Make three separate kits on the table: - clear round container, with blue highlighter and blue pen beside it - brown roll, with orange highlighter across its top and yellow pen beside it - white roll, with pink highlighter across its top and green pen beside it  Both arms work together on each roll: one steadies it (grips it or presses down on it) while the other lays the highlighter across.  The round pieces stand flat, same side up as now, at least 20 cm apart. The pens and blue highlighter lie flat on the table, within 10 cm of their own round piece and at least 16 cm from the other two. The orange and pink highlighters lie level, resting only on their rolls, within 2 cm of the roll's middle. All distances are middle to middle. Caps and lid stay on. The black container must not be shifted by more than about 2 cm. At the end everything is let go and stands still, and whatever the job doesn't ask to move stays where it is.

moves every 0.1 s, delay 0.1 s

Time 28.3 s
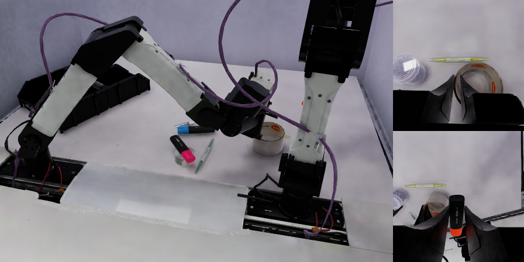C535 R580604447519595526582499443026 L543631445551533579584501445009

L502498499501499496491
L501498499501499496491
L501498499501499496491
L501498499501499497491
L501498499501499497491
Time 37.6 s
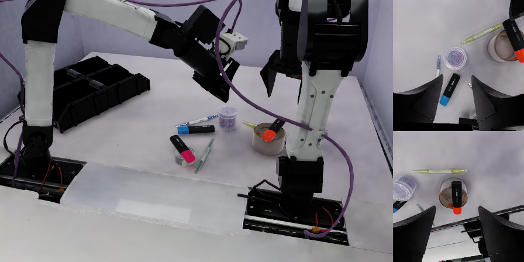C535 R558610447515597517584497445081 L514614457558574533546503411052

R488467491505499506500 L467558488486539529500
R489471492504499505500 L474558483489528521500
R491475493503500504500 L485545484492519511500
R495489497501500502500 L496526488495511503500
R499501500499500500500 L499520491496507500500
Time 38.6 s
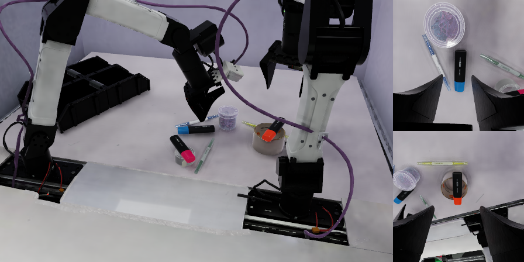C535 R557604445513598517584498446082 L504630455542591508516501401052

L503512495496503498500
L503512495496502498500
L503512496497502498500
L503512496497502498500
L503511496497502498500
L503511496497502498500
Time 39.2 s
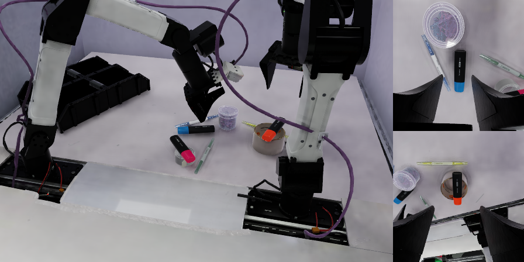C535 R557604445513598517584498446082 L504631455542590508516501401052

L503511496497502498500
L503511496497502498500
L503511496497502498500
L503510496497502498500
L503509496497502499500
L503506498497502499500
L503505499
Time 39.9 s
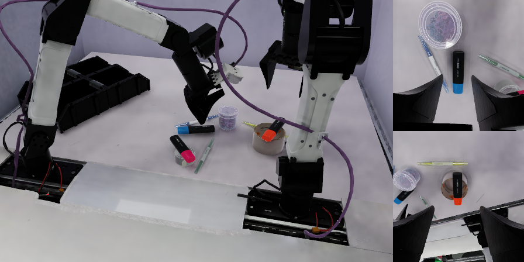C535 R557604445513598517584498446082 L504632455543590506515500401052

L502505499
L502504500
L502504500
L502504500
L502504500
L502504500
L502504500
L502504500
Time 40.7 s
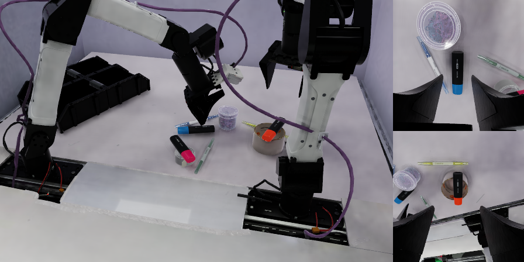C535 R557604445513598517584499446082 L505633454543590505514499401052

L501502500
hold
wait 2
L501506500
L502513501501501500500
L502519501
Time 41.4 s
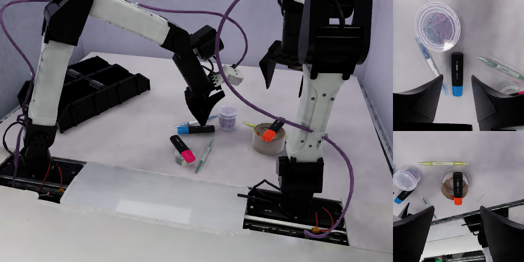C535 R557604445513598517584499446082 L505634455544590504514498401052

L500523500500502501500
L500520500
L501515500
L501511501
L501510500
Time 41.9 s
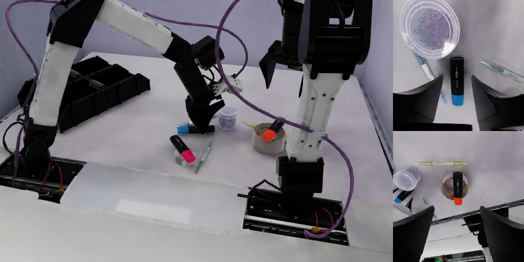C535 R557604445513598517584499446082 L505641455543590504512498401052

L500510500
L500510500
L499509499500500500460
L499507499500500500460
L498506500500500500460
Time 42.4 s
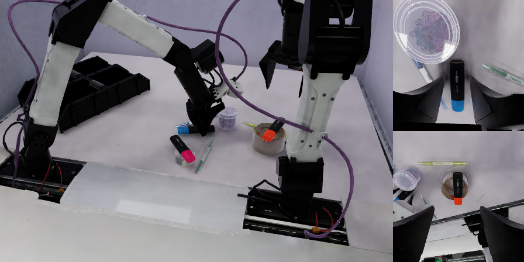C535 R557604445513598517584499446082 L506643455544590504512498401035

L496506499500499502475
L496506499500500502475
L496507499500499502475
L497487501501499500490
L499467503501499499490
L487452523502485499490
L476438542503470499490
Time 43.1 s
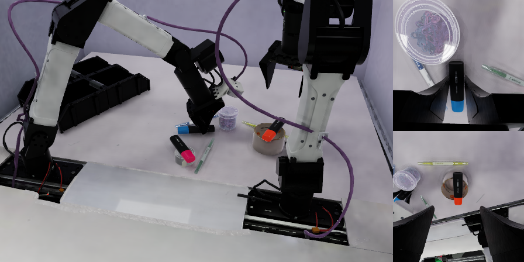C535 R557604445513598517584499446082 L506642455543590503513497401026

R489500509501500500500 L466441559504455497490
R478499518503500500500 L460450567504446497490
R456503532505500499500 L457475564502443500490
R443503543508501498500 L457495561500441503490
R435510549510502497500 L463504560501445501490
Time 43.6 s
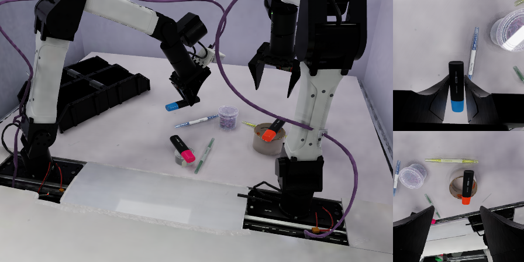C535 R547606449512598517586498449082 L494630475538589526558499419026

R435517551511504496500 L469509562502448499490
R452531539508506496500 L474520543502461500490
R468541529506506495500 L480523527502471501490
R488533519506506496500 L490517513503483501490
R500524512505505497500 L495514506503489501490
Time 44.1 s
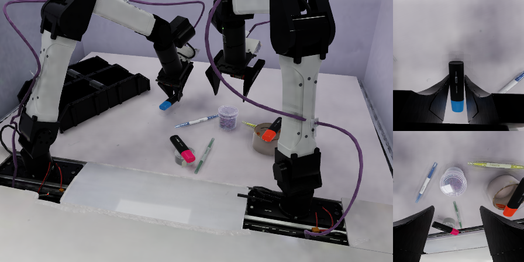C535 R523620461514597521587498451082 L482638491519590538590499457026

R505513509505504497500 L499511502502495501490
R504507508504503498500 L502509500501499500490
R505504506503502497500 L501505500
R505503504502502497500 L501503499
R506503502501501497500 L500502499
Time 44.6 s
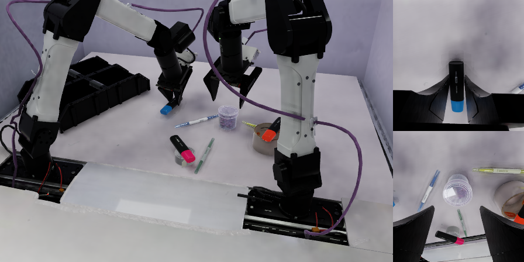C535 R523623463515596524585500448082 L482641492519590539591498459026

R506503501501501497500 L500502499
R506503500500501497500 L499502499
R506503500500501497500 L499502498
R506502500500501497500 L499502498
R506502500500501497500 L499502498
R506502500500501497500 L500501498
R506502500500501497500 L500501498
R506502500500501497500 L499501498
R506502500 L499501499
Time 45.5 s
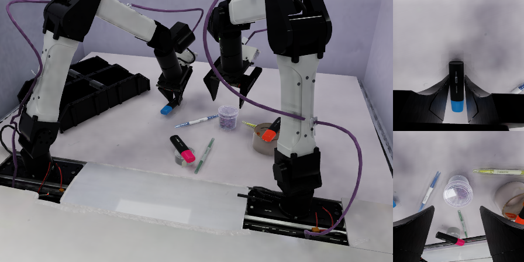C535 R523623463516596524585499448082 L482641492520590539591498459026

R505502500 L499501499
R504502499 L500501498
R503501499 L500501498
R502501500 L500501498
L499501499
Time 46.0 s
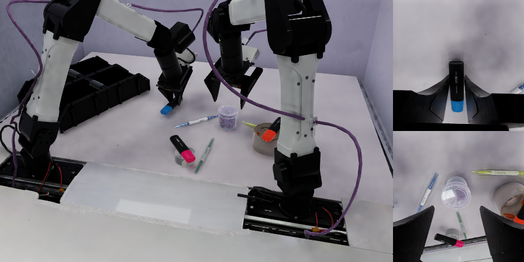C535 R524624463517596524585498447082 L482641492520590539591498459026

hold
L499501499
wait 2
L499501499
L499501499
R503506503 L499505499
R504513505 L499508499
R504520506 L499507499501499501518
R504525506 L500505500501499501518
R503524505 L501502501501499500517
R501521505
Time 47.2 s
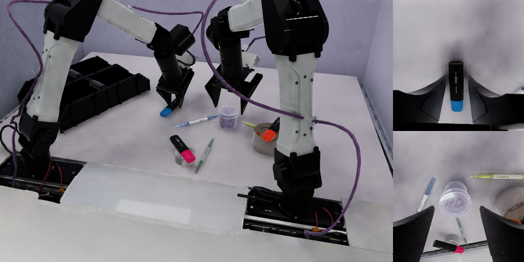C535 R525631464518596522584496447082 L482643491519590539591498459040

R500517505 L501484502502499499500
R500514505 L502467504503499498500
R500512504 L493444506504495499500
R501511503 L486422509505491499500
R501508502501498500460 L469410511505490497508
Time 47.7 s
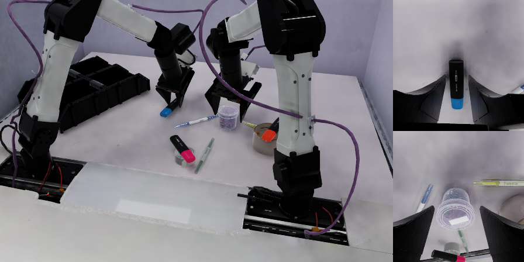C535 R525637464518596523584497447082 L482638491518591538591499459040

R501505502501498500460 L454409509504490497508
R501503501500498500460 L430432507501489500508
R501502501500498500460 L417454503497489503500
R501502501500498500460 L418468501497491503500
R501502501500498500460 L422476498496493503500
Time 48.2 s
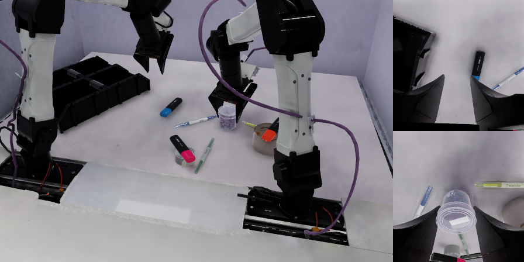C535 R524637465518595524585497447057 L460614497514588545597498475046

R500486503502498500490 L441480496497497502500
R499469505503499501490 L459481496
R480460511501487502490 L476486493499503501500
R461451518499475503490 L485489492498504501500
R441458528500460504490 L493496495498504500500
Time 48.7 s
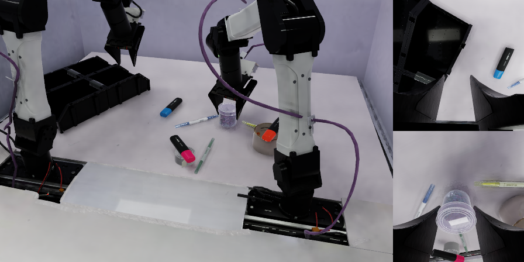C535 R522630469516595527588499452057 L445611499510589544598499479046

R429477527497450502490 L496500500
R429500523496448501490 L497499501
R434510525498450501490
R455516514498463501490
R473518504497474501490 L498499501
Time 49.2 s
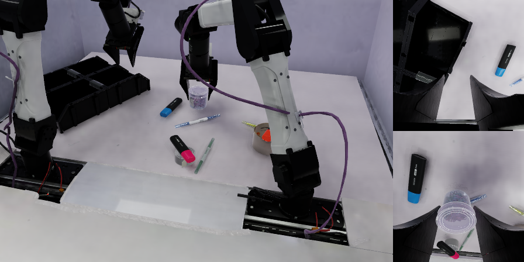C535 R498632481500596529600499505057 L444611498511590543597499477046

R485512498498484502490
R488506500500490503490
R491503502502495503490
R494503502502499501490
R495502501
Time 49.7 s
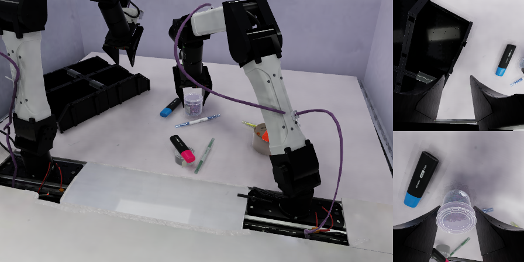C535 R496636481498596528599498515057 L444611499511590542597499477046

R494499501
R494498500
R494497500
R494497499
R494497499
R494497499
R494497499
R494497499
R494497499
R495497499
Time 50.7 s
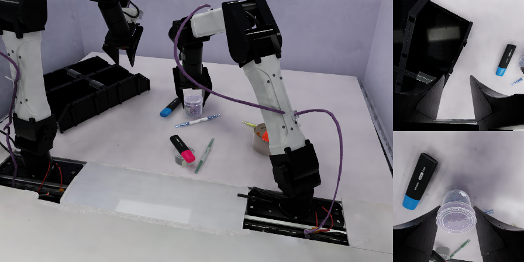C535 R496637481498596528599497516057 L444611499511590542597499477047

R496497500
R497497500
R498497500
R498497500
R498497501
R498497500
R498497500
R498498500
R498497501
R498497501
R498497500
R498499500
R498501500
R498502500
R498502500
